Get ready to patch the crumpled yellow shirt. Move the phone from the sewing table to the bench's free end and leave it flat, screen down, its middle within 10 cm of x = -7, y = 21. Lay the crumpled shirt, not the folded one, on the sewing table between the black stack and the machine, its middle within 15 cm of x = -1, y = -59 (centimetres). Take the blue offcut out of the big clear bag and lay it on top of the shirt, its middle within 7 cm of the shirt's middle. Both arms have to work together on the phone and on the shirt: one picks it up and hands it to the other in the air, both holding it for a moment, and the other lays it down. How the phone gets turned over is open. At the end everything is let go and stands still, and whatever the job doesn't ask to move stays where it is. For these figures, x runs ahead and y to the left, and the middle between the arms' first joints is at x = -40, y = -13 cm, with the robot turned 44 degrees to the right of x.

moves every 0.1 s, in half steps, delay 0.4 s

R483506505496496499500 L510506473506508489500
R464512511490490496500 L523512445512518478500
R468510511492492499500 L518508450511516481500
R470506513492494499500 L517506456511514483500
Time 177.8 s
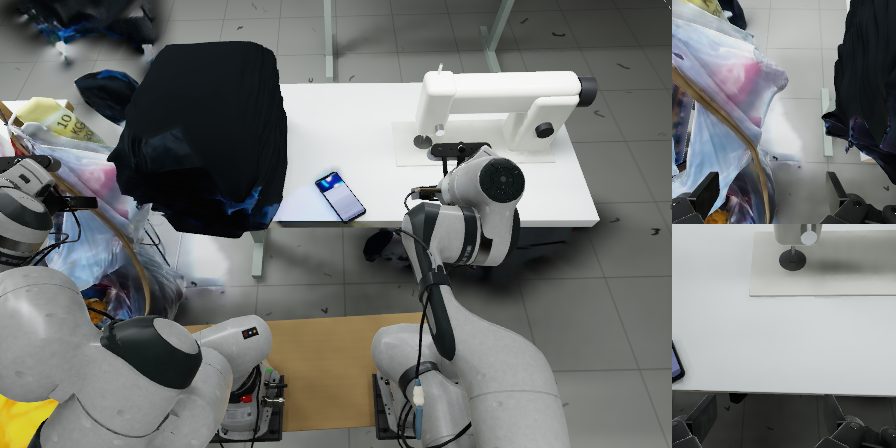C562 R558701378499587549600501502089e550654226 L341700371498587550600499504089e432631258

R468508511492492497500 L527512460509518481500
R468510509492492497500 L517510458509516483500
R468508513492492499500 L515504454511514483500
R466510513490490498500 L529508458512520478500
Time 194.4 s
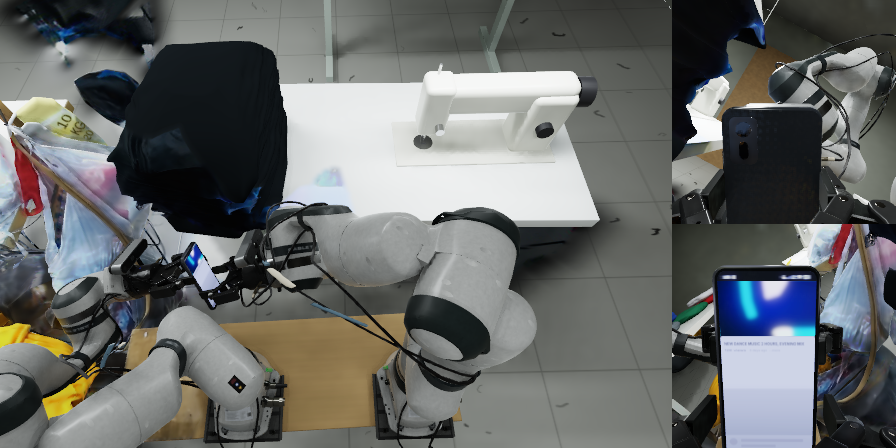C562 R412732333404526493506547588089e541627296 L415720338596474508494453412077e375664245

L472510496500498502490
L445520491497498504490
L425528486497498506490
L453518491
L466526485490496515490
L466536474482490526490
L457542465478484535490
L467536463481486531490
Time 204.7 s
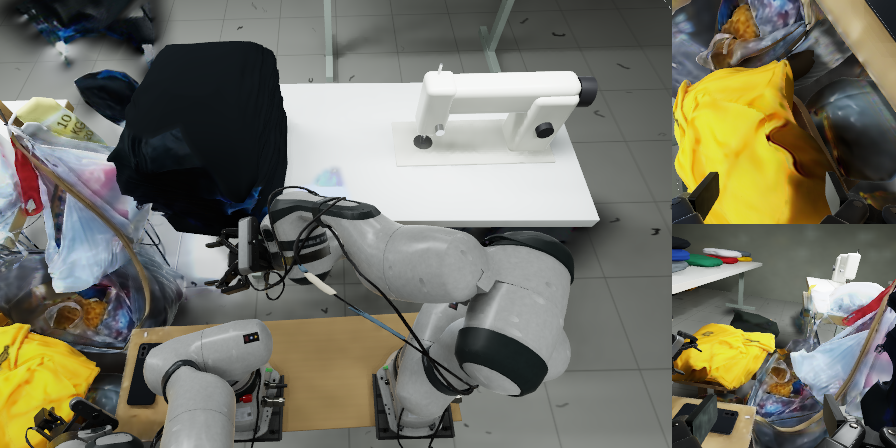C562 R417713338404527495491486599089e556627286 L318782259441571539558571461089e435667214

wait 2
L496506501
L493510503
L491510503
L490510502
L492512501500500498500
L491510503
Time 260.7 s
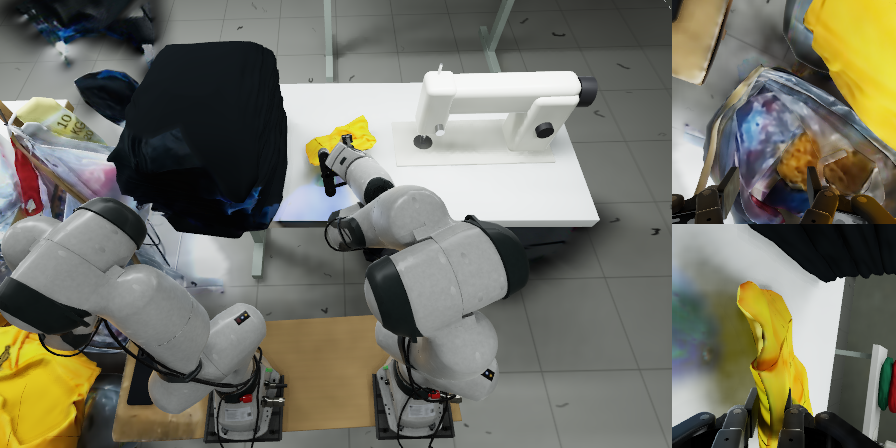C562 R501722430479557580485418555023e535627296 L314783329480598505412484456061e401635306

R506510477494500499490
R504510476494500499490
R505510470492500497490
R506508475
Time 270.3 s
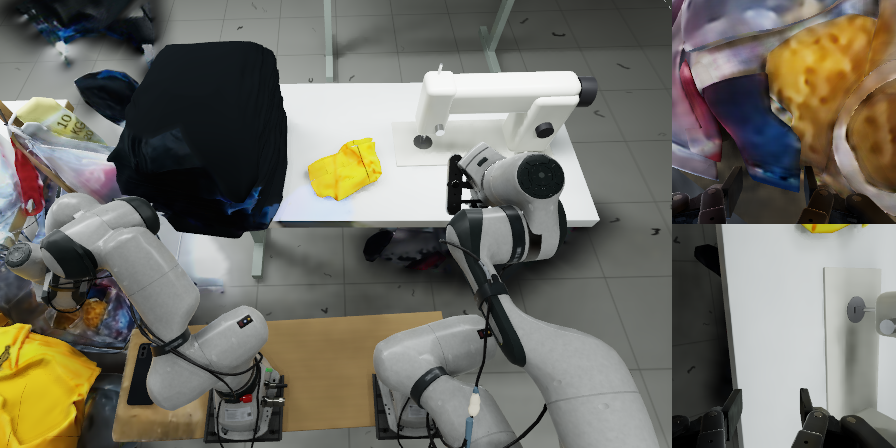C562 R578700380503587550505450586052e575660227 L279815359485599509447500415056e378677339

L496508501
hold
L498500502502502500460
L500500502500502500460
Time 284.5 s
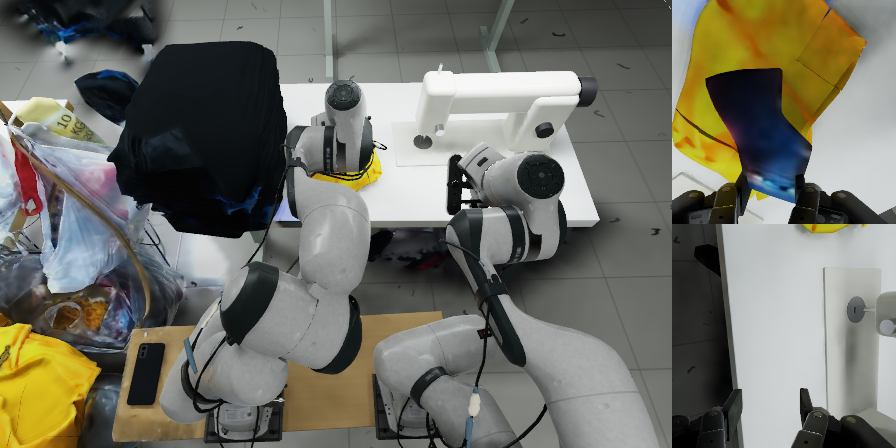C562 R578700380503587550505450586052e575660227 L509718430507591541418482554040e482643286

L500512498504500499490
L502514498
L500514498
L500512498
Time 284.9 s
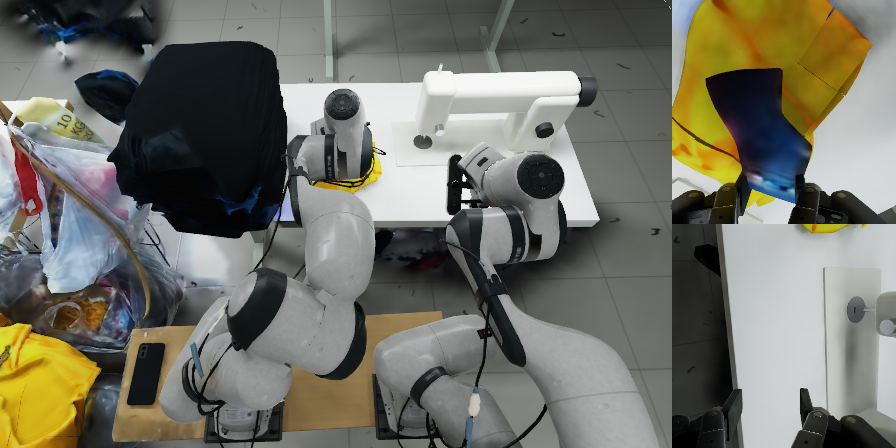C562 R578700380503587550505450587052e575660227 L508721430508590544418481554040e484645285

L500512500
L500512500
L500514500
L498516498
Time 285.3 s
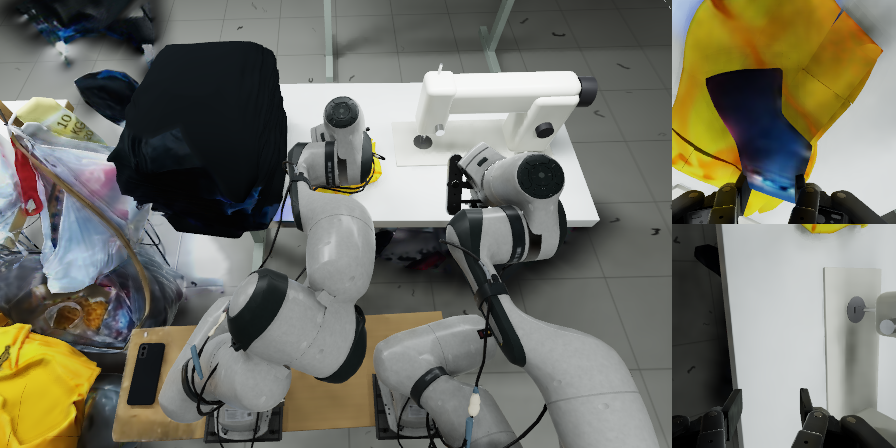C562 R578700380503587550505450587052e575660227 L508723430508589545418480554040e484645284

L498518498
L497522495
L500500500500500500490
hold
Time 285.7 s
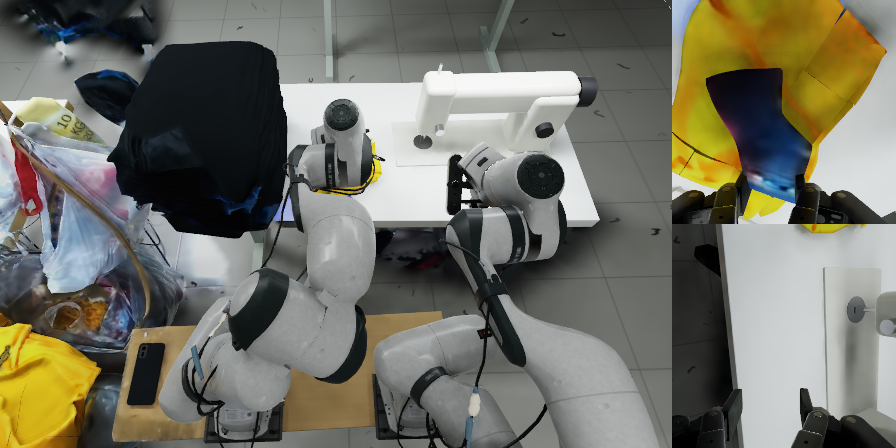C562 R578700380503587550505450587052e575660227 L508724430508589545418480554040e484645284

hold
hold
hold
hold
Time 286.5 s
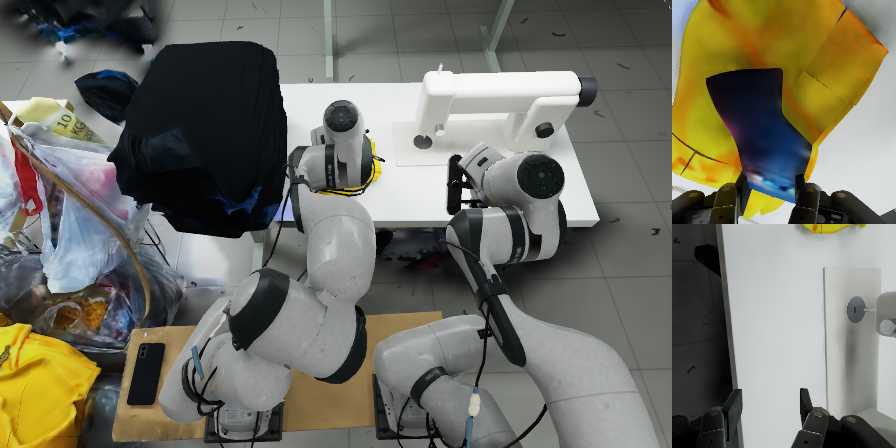C562 R578700380503587550505450587052e575660227 L508724430508588546418480554040e484645284

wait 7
L500500500500500500514
L500500500500500500511
L500500500500500500511
L500498502502500500505
L499496504
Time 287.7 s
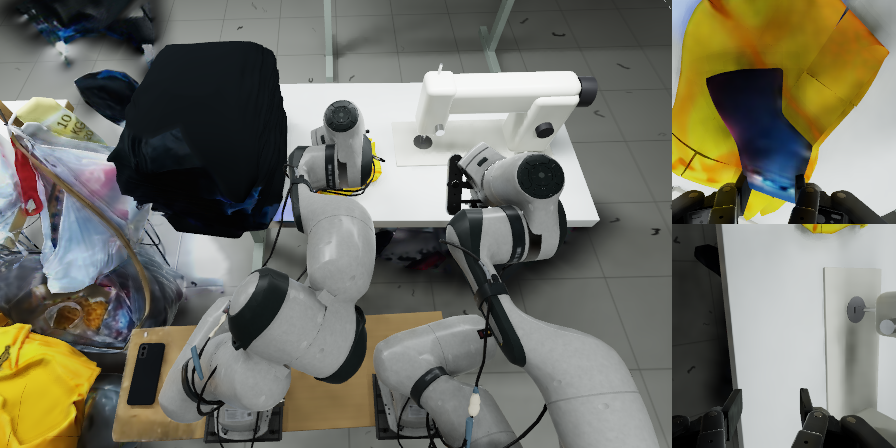C562 R578700380503587550505450587052e575660227 L508724430508588546418480554040e484645284

L500496502
hold
hold
hold
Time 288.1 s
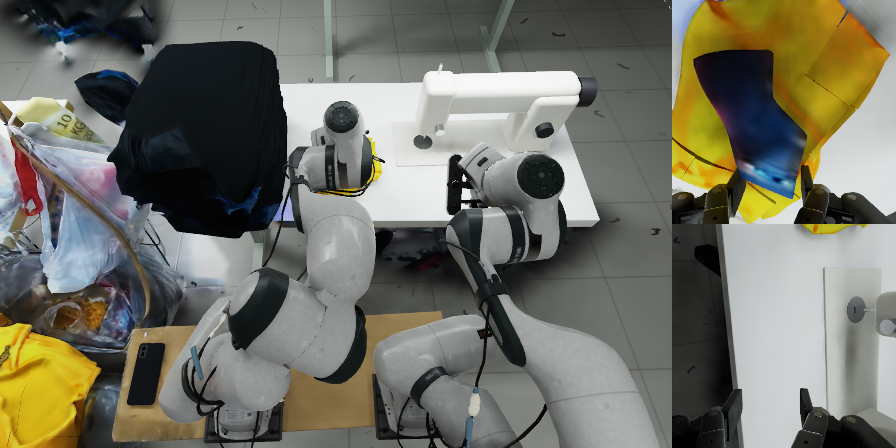C562 R578700380503587550505450587052e575660227 L508725430508588546418480553051e484645284

hold
hold
L500500500500500500517
L500500500500500500517
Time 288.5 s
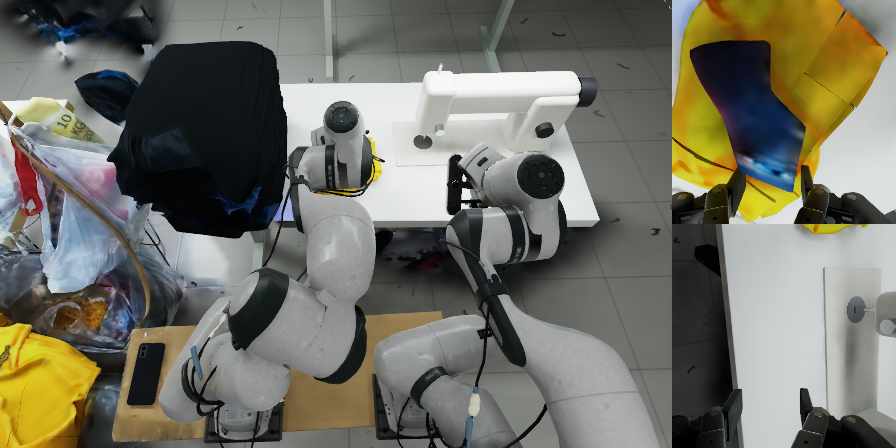C562 R578700380503587550505450587052e575660227 L508724430508588546418480553051e484645284

L500500500500500500515
L500502500500500500505
hold
hold
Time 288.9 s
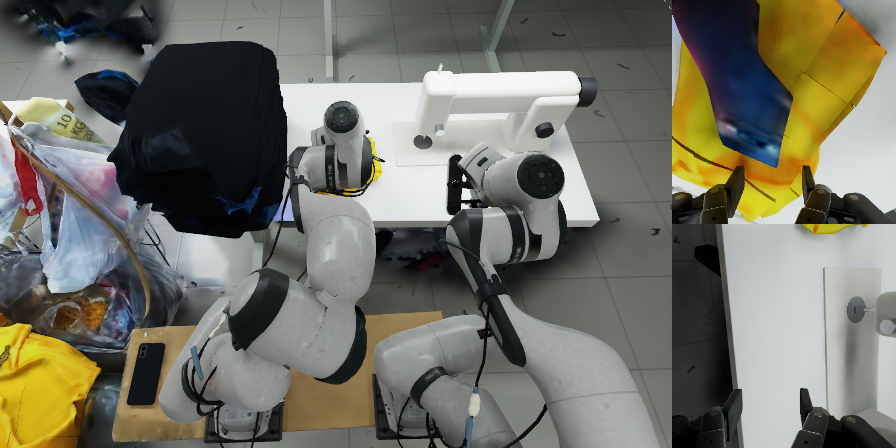C562 R578700380503587550505450586052e575660227 L508724430508588546418480553058e484645284

hold
hold
hold
hold
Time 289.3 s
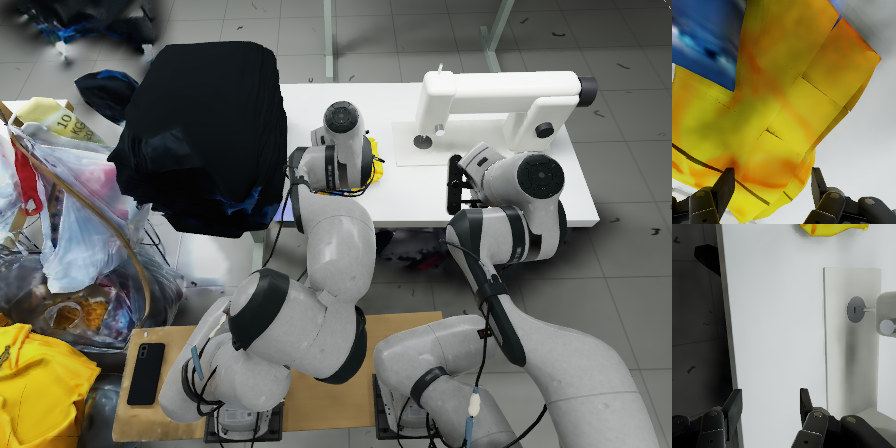C562 R578700380503587550505450586052e575660227 L508724430508588546418480553068e484645284

hold
L501464482
L499430465
L514410450
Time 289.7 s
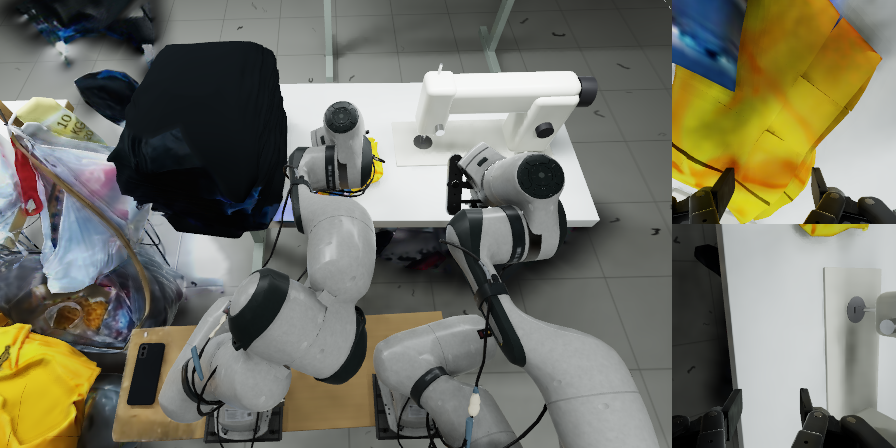C562 R578700380503587550505450586052e575660227 L508724430508588546418480553068e484645284

L524418451
L535424459
L536422461e518524462
L520454477e518518478
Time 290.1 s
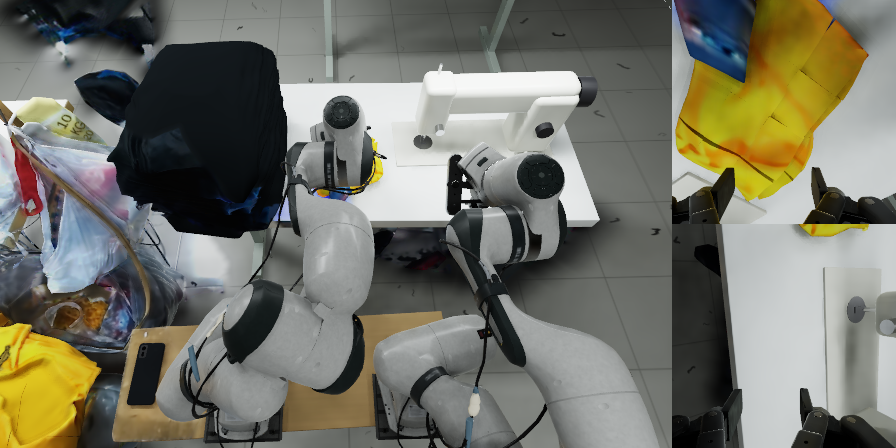C562 R578700380503587550505450586052e575660227 L509715426509588547418480554068e483644279

L503488492
L495508503
L495500503
hold
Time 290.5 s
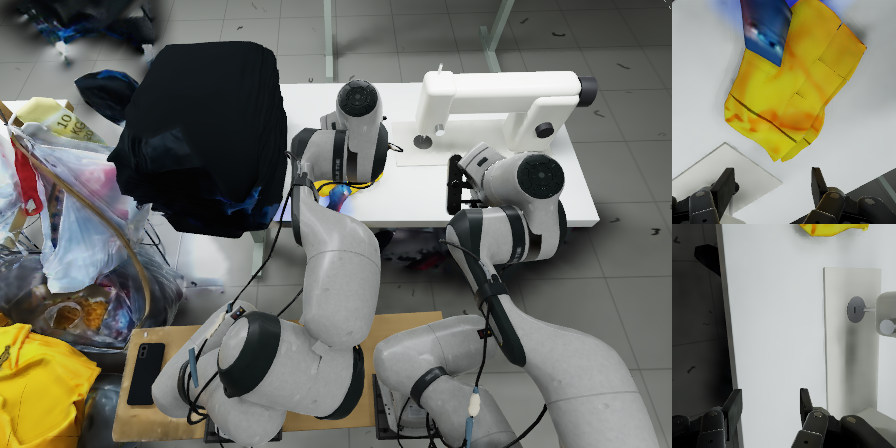C562 R578700380503587550505450586052e575660227 L516700418509588547418479554068e483646270

hold
hold
L482510475492496499500
L465520452486492500500
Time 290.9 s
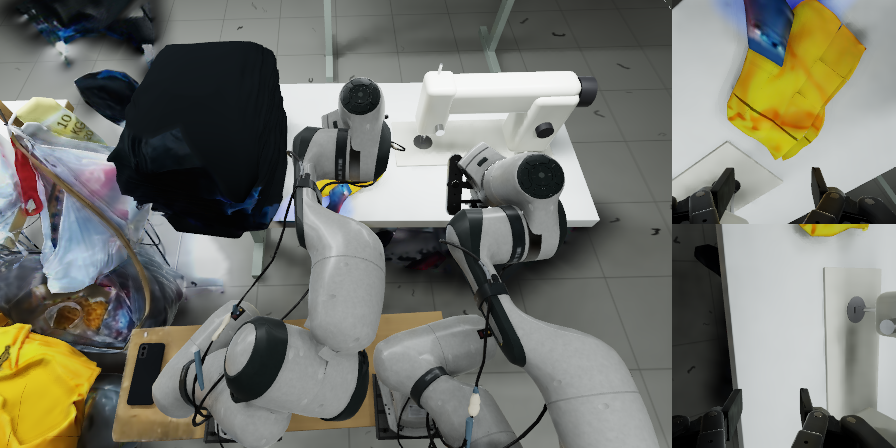C562 R578700380503587550505450586052e575660227 L516699418508588547418479553068e485647270

L458520445484492500500
L461518449486492500500e511520467
L459522449486492502500e517526470
L461522451488492502500
L465526452488492500500
L465530454486492498500
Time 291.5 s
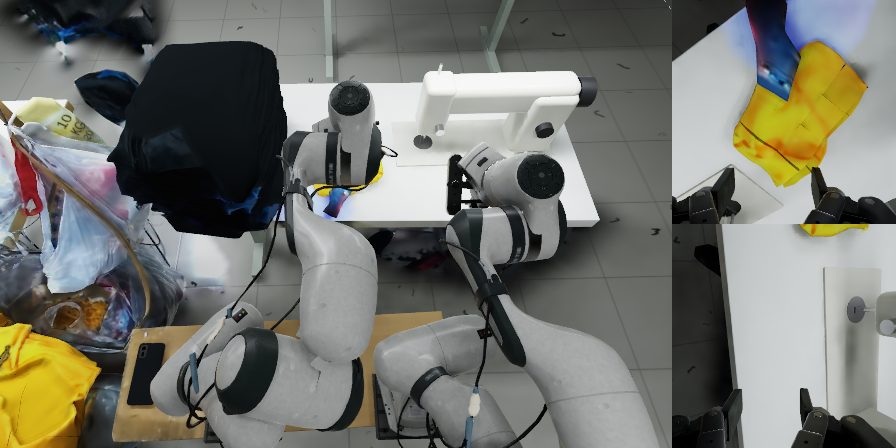C562 R578700380503587550505450586052e575660227 L510703409507592538415485551068e483647265

L464530458488494500500e511520479
L482518475494496501500e521526485
L489516482496496499500
L488520484496496499500
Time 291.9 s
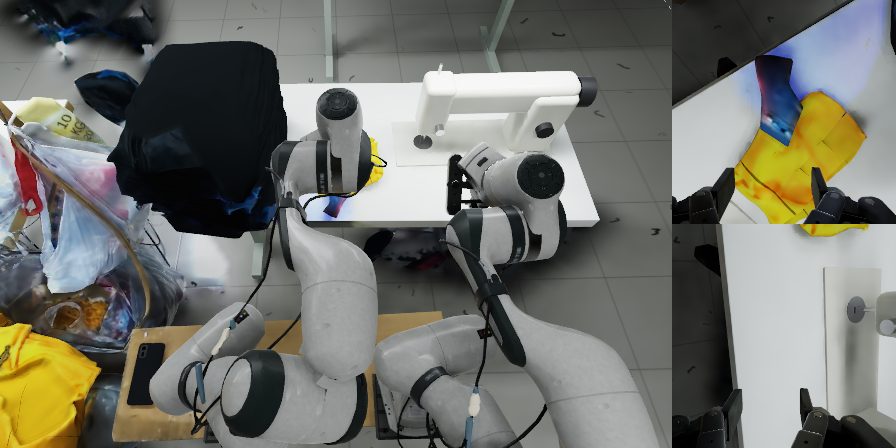C562 R578700380503587550505450586052e575660227 L502708399505596529413490548068e484650260

L484522483494498499500
L490516484e513518492
L494512489498498500500e519522495
L491512493
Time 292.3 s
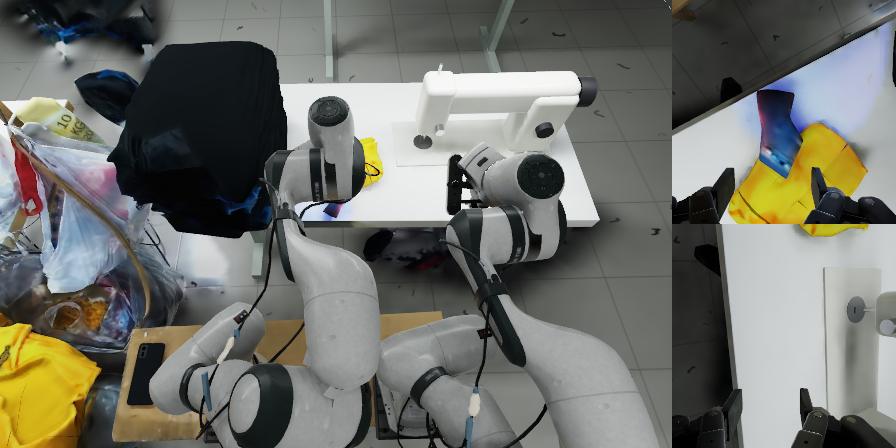C562 R578700380503587550505450586052e575660227 L498713394504597524411492545068e486653257

L493512493498498500500
L493510493
L493510493496498499500e512514500
L497508493e514516500
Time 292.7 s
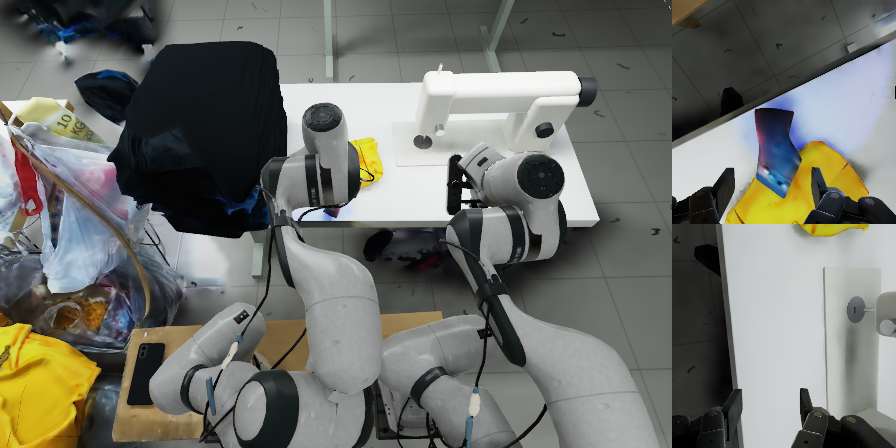C562 R578700380503587550505450586052e575660227 L496716391504598521410494544068e487655256

L498504500
hold
hold
hold
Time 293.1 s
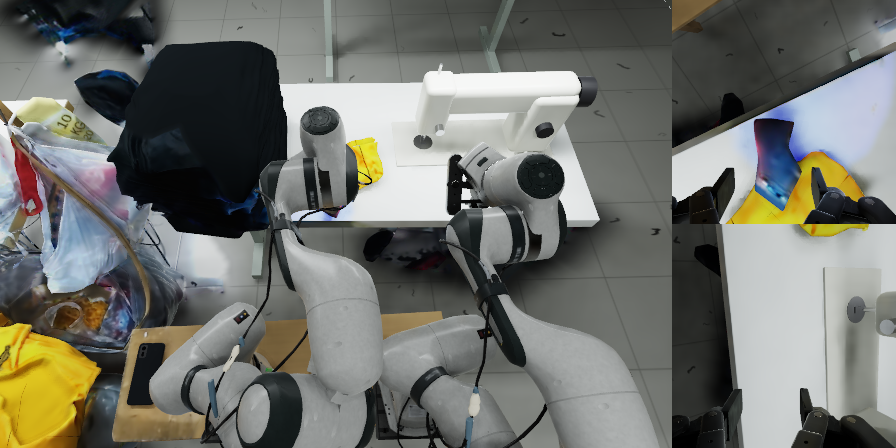C562 R578700380503587550505450586052e575660227 L494718389504598519410495543068e488656256

hold
L499518504
L501538504
L501548506502502500500
L501540506
L499522504e512516498
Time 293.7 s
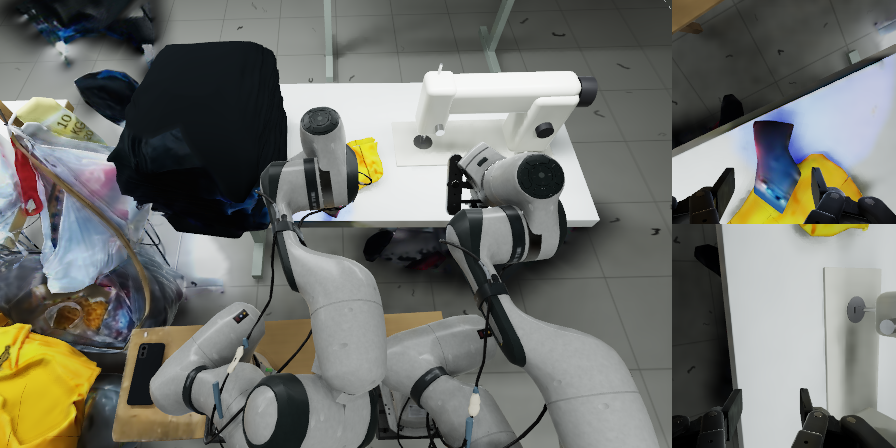C562 R578700380503587550505450586052e575660227 L494719389503598519410495543068e490658256

L501520504e514518500
L499520506
L501522504
L499510504
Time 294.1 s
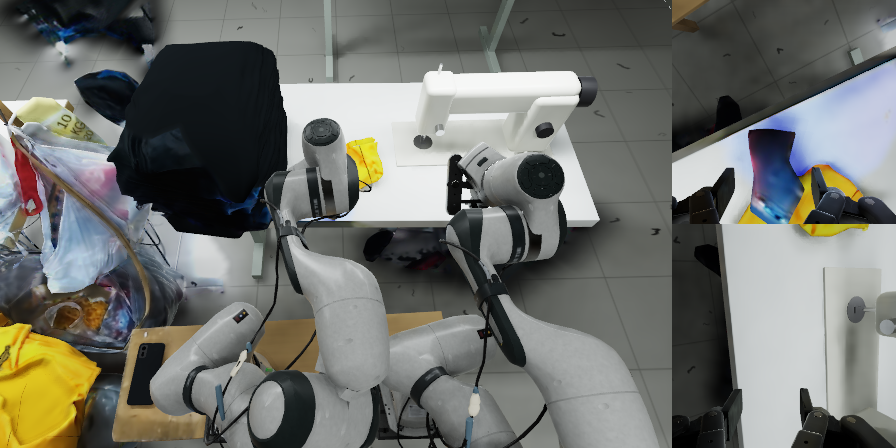C562 R578700380503587550505450586052e575660227 L495727390504598519410495544068e491659256

L500510502
L500512502
L499516504
L499516504
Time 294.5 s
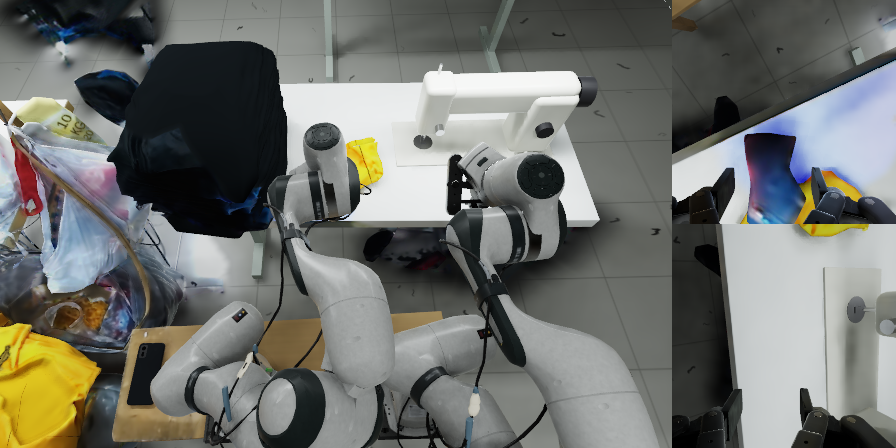C562 R578700380503587550505450586052e575660227 L495730391503598519410495544068e493661257

L499512504
L500506502e506510499
Le505510497
L500500500502500500460
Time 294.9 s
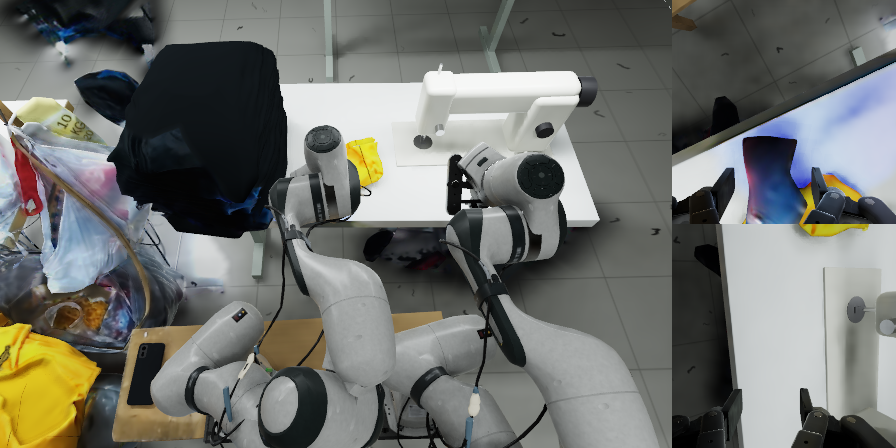C562 R578700380503587550505450586052e575660227 L495732391503598519410494544068e493662257

L500500500502500500460
L500502500500500500460
L498502498500500500460
L500500500500500500460
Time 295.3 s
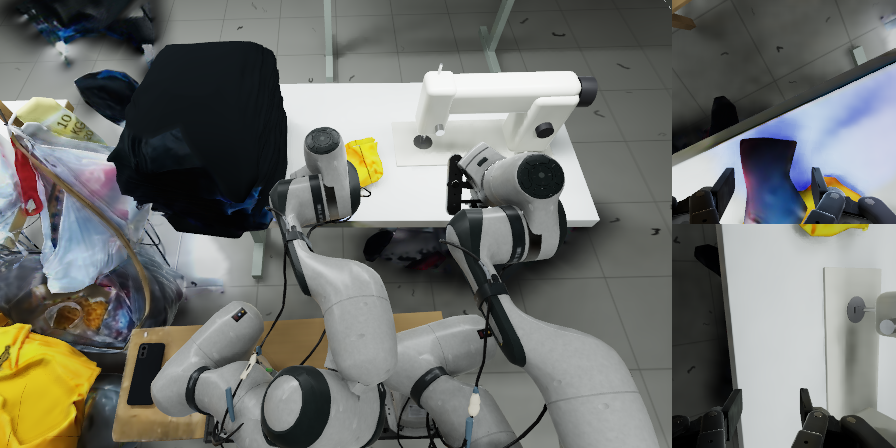C562 R578700380503587550505450586052e575660227 L495734391504598520410495544067e494662258

L500500500500500500466
L500500500500500500469
L500500500500500500469
L500500500500500500469
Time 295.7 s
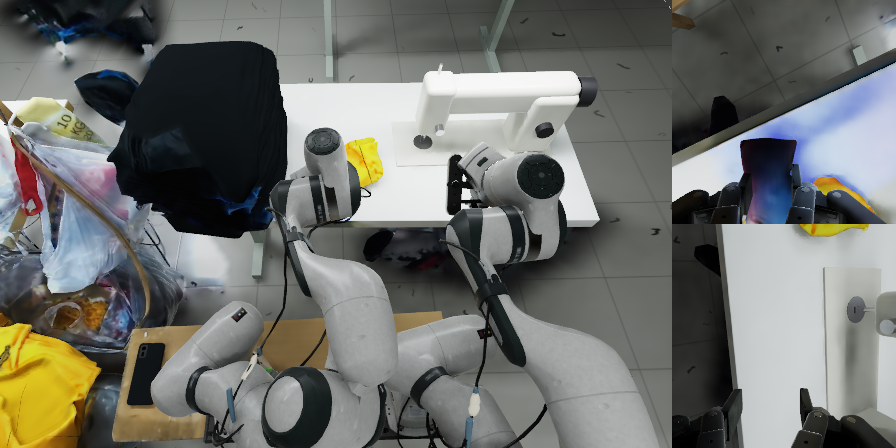C562 R578700380503587550505450586052e575660227 L495734391504598520410494544033e494663258

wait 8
L500472502
L499446504
L502428512498502500490
L505436519498504502490
L514456543496512501490
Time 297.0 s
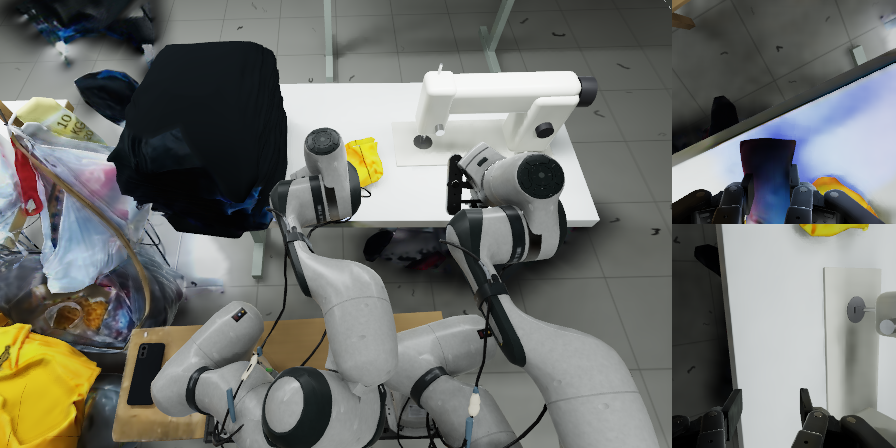C562 R578700380503587550505450586052e575660227 L495733391504598520410494544032e494663258

L519470558494518501490
L515484547494512499490
L514490551494514499490
L524494552494520501490
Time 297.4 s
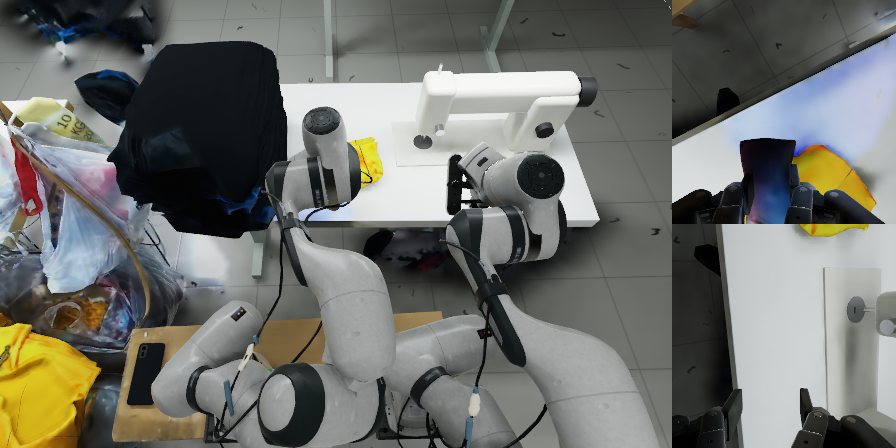C562 R578700380503587550505450586052e575660227 L496721395504598520412494546032e493660261

L520496552496514501490
L510496552496512501490
L515502537496512499490
L520504540496510499490
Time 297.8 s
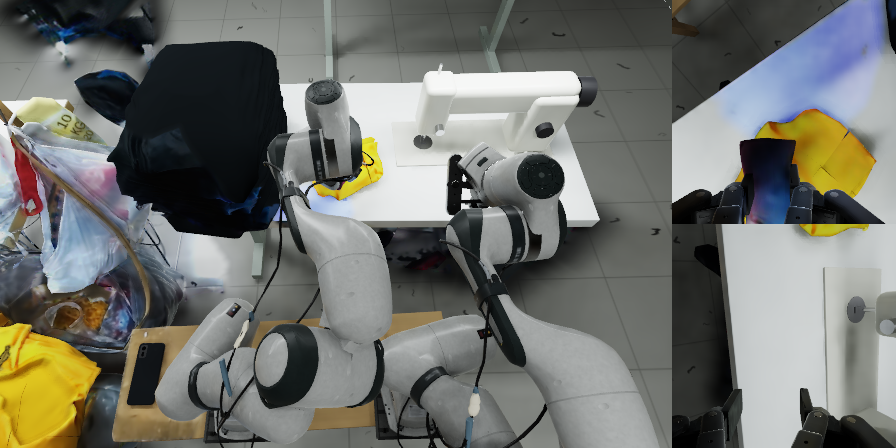C562 R578700380503587550505450586052e575660227 L500718404507599515418497557032e492654273

L507500533498508500490
L507500521498506502490
L510502516
L507506517500502500490
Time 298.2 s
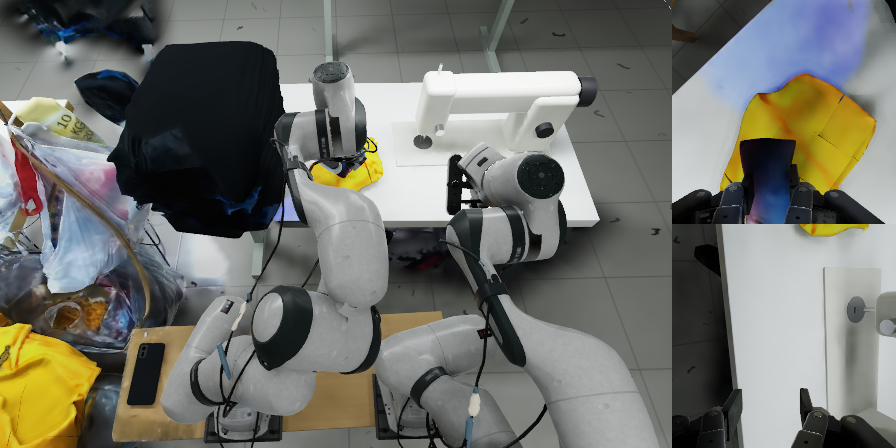C562 R578700380503587550505450586052e575660227 L503718414508599512423499564032e491651285

L503504519
L506502515500504498490
L508502515
L505502517
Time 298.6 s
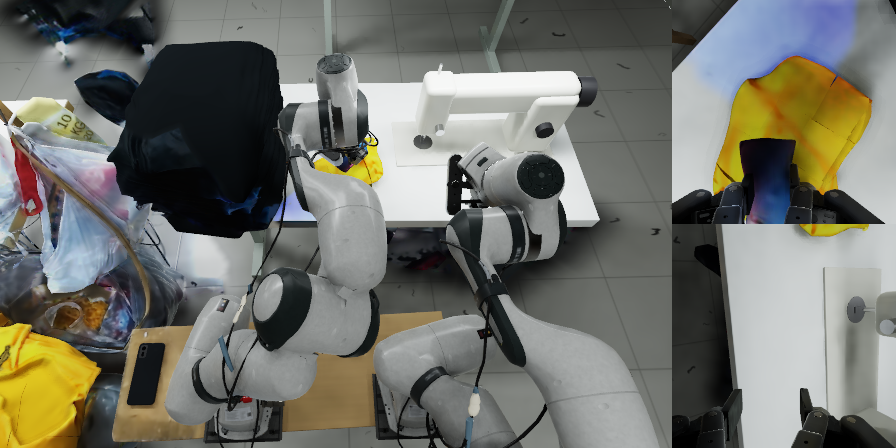C562 R578700380503587550505450586052e575660227 L505719418508599510426499567031e491651291

L504500513500502500490
L505498507
L502496502
hold
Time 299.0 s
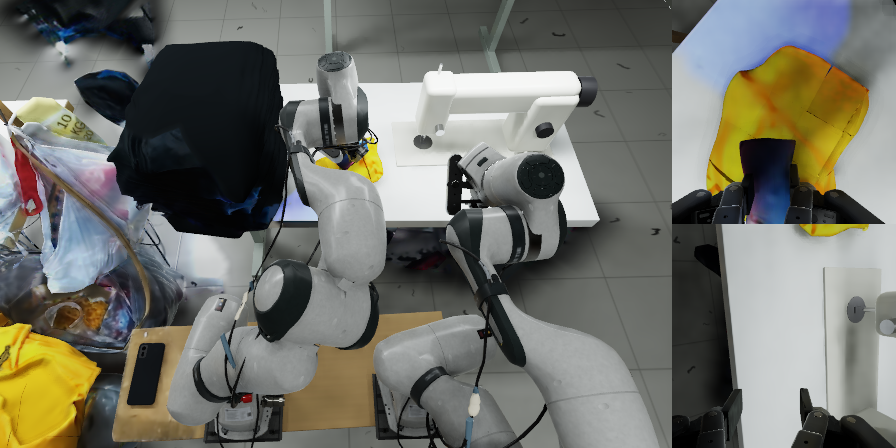C562 R578700380503587550505450586052e575660227 L505720421508599510427500568031e491652294

hold
hold
hold
hold
